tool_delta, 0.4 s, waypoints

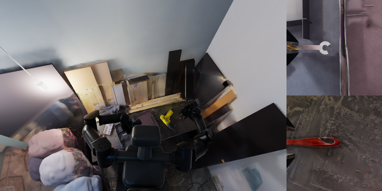R 436 1358 537, 0 100 0, 57 0 -82, 39. L -111 1352 365, 0 100 -1, 44 -1 -90, 8. Camera 1393, 2 87 50, 100 -2 0

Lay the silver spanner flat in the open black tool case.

R502499506500500500499 L499497507501499501492
